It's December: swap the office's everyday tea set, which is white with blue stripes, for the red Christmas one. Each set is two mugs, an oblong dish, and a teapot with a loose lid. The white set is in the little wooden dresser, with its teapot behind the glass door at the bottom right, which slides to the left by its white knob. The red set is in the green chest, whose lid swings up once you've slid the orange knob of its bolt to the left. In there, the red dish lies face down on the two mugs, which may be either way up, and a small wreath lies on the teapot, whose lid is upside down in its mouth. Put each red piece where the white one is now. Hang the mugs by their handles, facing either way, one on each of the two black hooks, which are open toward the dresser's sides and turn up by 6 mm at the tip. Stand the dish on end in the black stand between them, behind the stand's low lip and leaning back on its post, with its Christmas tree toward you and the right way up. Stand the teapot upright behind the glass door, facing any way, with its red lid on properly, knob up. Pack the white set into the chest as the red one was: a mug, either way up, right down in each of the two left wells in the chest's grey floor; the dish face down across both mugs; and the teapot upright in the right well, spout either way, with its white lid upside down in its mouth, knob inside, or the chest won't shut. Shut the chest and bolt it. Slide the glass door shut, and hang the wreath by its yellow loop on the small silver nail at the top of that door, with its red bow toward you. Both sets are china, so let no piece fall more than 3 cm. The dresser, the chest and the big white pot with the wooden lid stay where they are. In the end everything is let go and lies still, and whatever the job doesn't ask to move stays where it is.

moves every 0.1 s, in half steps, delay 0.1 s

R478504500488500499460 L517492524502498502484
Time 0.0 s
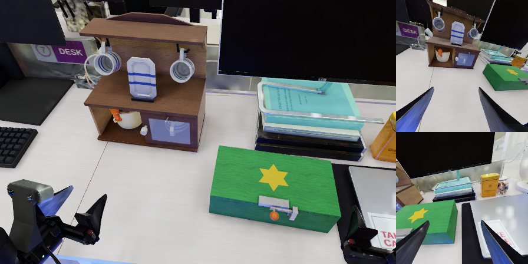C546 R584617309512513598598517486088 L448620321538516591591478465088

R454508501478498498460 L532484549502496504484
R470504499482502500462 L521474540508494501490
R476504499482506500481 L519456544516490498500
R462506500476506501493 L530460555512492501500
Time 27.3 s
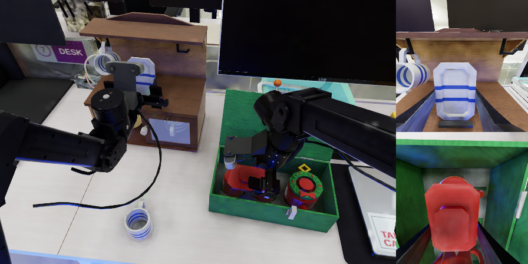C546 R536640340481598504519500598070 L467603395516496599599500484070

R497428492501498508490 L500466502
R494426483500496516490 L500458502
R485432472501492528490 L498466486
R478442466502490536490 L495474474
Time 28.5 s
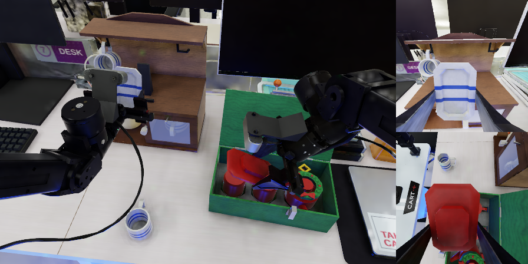C546 R529614328439579501506504600070 L461600377519506598598503481070

R472444463505488544490 L457552460466514518490
R472440463505488546490 L459558458464516520490
R472442463505488546490 L461560456464518520490
R474442463505488546490 L461560454464518520490
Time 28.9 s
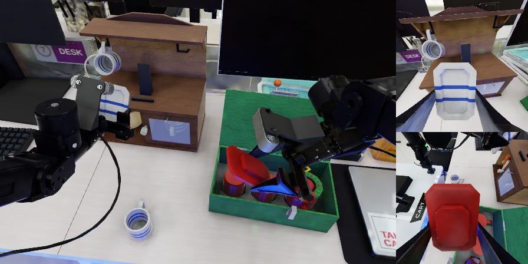C546 R525606322422562498500503600070 L453609370525528593596508472070

R476446466504488540490 L461560454464518520490
R479450470504490536490 L461558454462516520490
R486466481503494524490 L461554456464516518490
R491480493502496514490 L461552456466518518490
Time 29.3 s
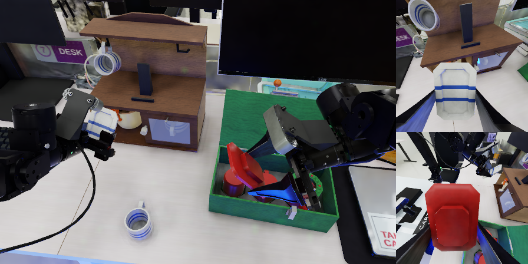C546 R521598316411544494494500600070 L444619361528553580592511461070

R496488498501498506490 L461554454464518518490
R498490498 L461552454464518520490
R498492498 L461554454464518520490
R498492498 L460556452464520518490
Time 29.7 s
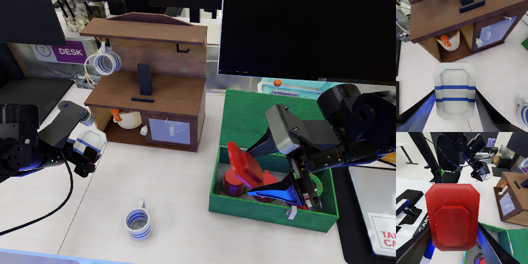C546 R521597316410542494493499600070 L435628352527572564586511451070

R496492498 L460556452464520516490
R498494500 L463552454466518516490
L478534468477512511490
L479530474479510510490
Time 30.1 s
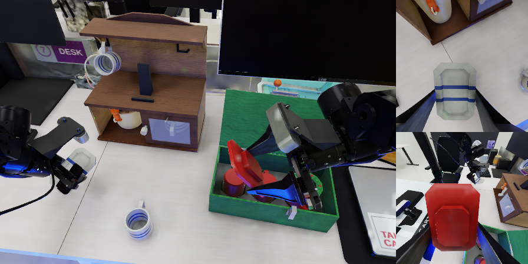C546 R520596316409541494492499600070 L428637344524587544580508441070

L477528476481510510490
L475530475479508510490
L481526476483508508490
L486522481487506506490
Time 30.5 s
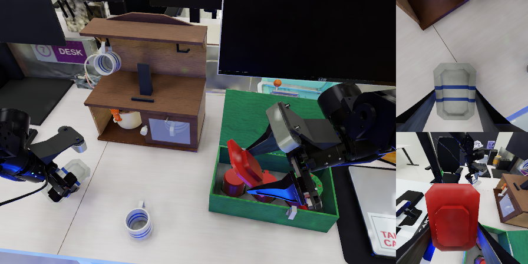C546 R520596316409541493492499600070 L423641340520592532577506436070

L488518483488506503490
L491516487490504503490
L491514489490504503490
L493514489490504503490
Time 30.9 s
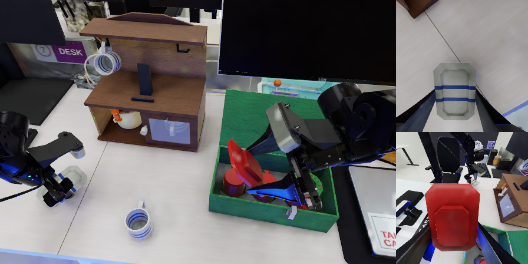C546 R520596316409541493492499600070 L421643337518595526575504433070

L491514487490504503490
L492514487490504503490
L497510490494502501490
L501506494
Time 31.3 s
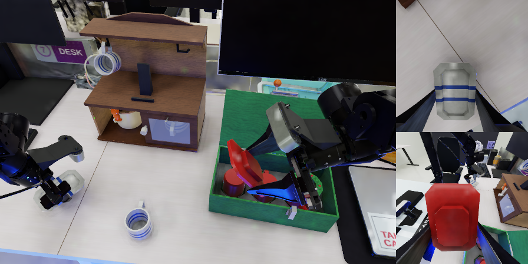C546 R520596316409541493492499600070 L419645336517596522573503432070

L502504496
L502504496
L502504496
L502504496
L502504498
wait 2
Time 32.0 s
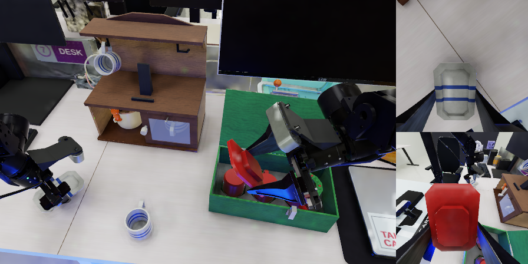C546 R520596316409541493492499600070 L419646336517596521573502432070

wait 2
L502510500
L502516500
L500518502500500500490
L501514506
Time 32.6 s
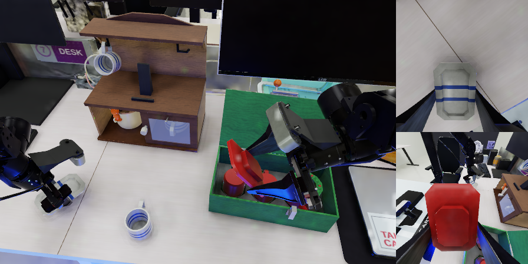C546 R520596316409541493492499600070 L419648335517596520573501432070

L501512506500500502490
L500512504
L498514504
L496512502
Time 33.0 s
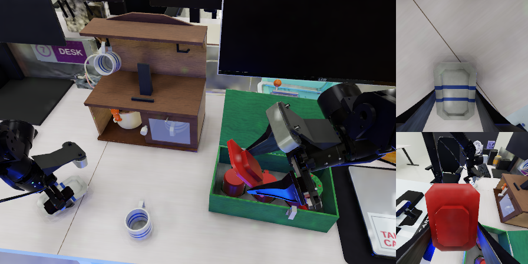C546 R520596316409541493492499600070 L420650335518597519573501431070

L496506504
L496502504
L496500502
hold
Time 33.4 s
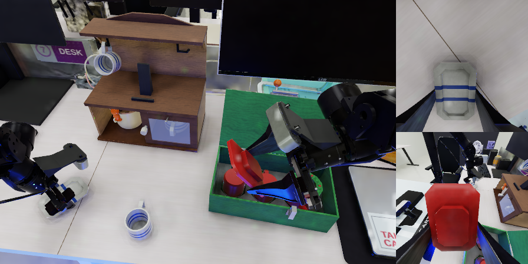C546 R520596316409541493492499600070 L420651335517597519573501431070

L496500502
hold
R492500501501506510490 L498500502500498502517
R482500502502510520490 L498500502500498502517
R473494507505514528490 L500500500500500500512
R467490512506518534490
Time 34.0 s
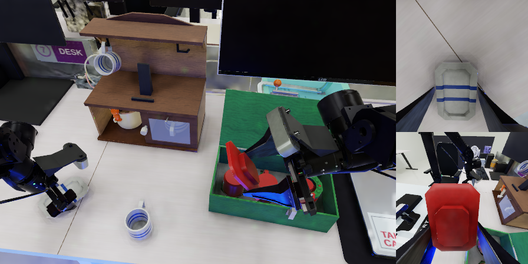C546 R518597315406534497496499600070 L419651336516597520573502432085

R465488514506520536490
R468484518506522538490
R470480517508522535490 L504470498
R472478519508524535490 L508440497500502496500
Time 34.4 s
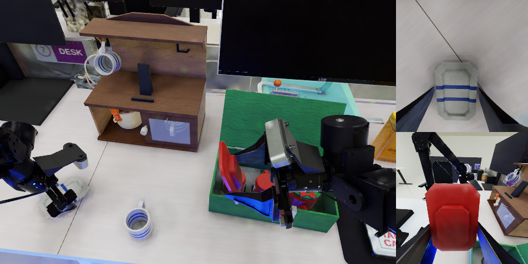C546 R512598315401513507507498600070 L419651336516597520573502432085

R482480520507520525490 L508442499
R484480520505522526490 L533454490502510486500
R482484518505524528490 L555458484504518477500
R484488516505522526490 L555458488506520477500
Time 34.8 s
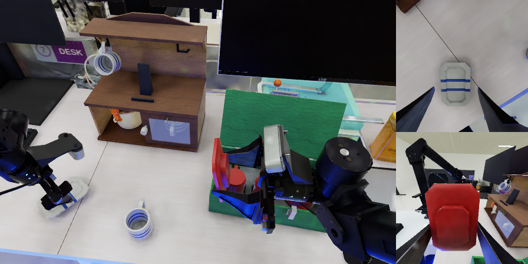C546 R507596316401497515515498599070 L422641335522596520571499430085

R490482517507522525490 L557458490508522477500
R492482517507520525490 L563458487507524475500
R494484515504518522490 L553464488506520477500
R502484514504514514490 L555462488505520475500
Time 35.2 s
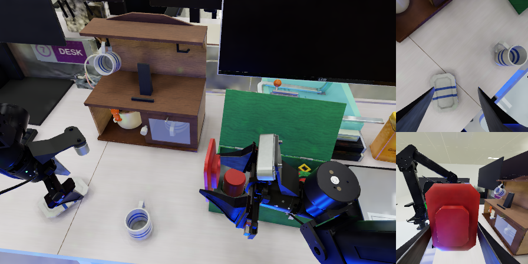C546 R503596317403485521522498598070 L432634333538590520561492421085

R508486513503512508490 L563458487507522473500
R508490513501512506490 L555462490508518477500
R508490513501512506490 L557460488507520475500
R508490513500510504490 L561456487507522473500
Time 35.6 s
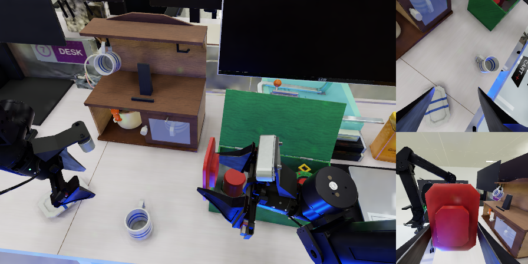C546 R503595317405482523524499597070 L442628331552583518550487414085

R505492508502506504490 L555460488508520477500
R504496504 L555460488507520475500
R502496504 L561456487507522473500
L555460488507518475500
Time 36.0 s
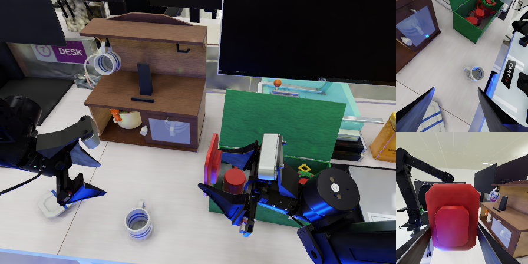C546 R503594318406480526527498596070 L452621329565574514537485409085

L555458488507520475500
L561454485507522473500
L553458488507518475500
L555460486505520473500
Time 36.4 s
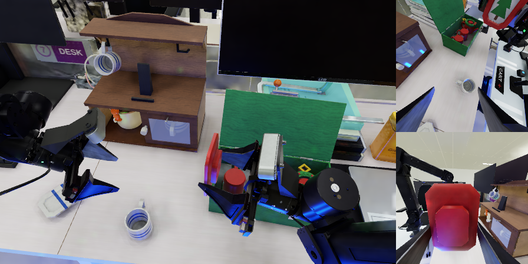C546 R503594318406480526527498596070 L462614327577563509524484404085

L561454487507522471500
L553458490507518475500
L553456490507518475500
L559452487509522471500
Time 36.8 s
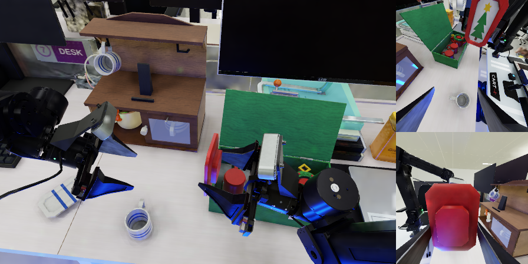C546 R503594319406480527527498596070 L471608325586552501510485402085

L553458488507518473500
L553458488505518473500
L559452487507520471500
L551456488505518475500
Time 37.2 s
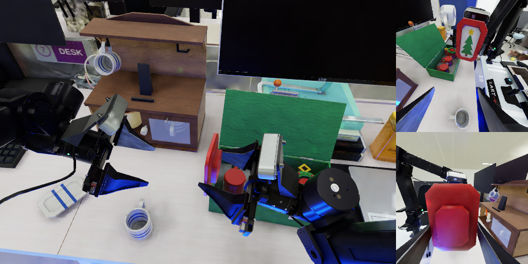C546 R503594319406480526527498596070 L481601323592539493497489401085

L545458491505518475500
L543462491506516477500
L541462489506516477500
L533466492504514481500
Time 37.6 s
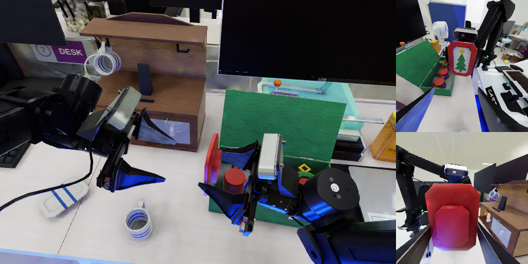C546 R503594319406480526527498596070 L490595321595527484485494401085

L527474493502512486500
L521478494503510488500
L519478494503508488500
L515482494501508490500
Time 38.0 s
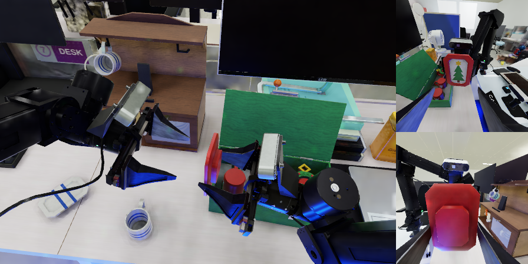C546 R503594319406480526527498596070 L495591320596520478478497402085

L513484494501506492500
L513486494501506492500
L513484494501508492500
L511486495501506492500
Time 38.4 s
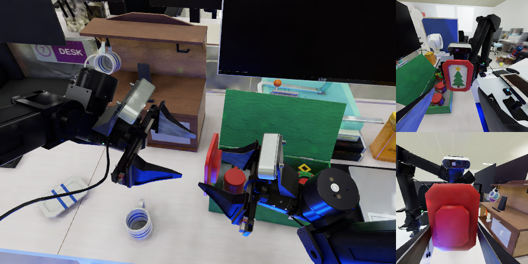C546 R503594319406480526527498596070 L498590319596516476476499403085

L506490495501504494500
L502492498
L500492496
L500492496
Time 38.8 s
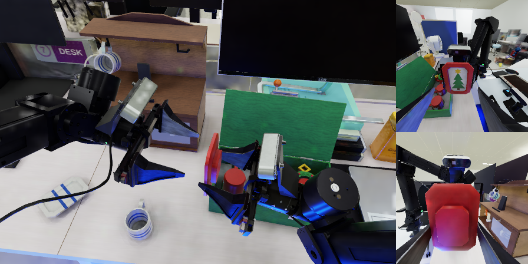C546 R503594319406480526527498596070 L499589319596515475474499403085

L500492496
L500494498
L500496498
hold
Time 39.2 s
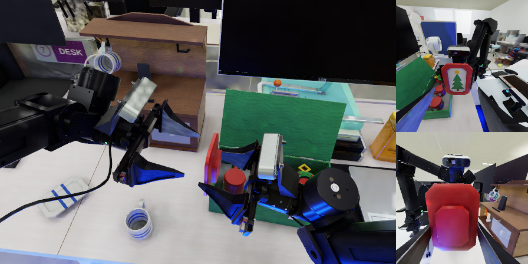C546 R503594319406480526527498596070 L498589319596514474474499404085

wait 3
L518500496
L532502494
L526504497
L522506502
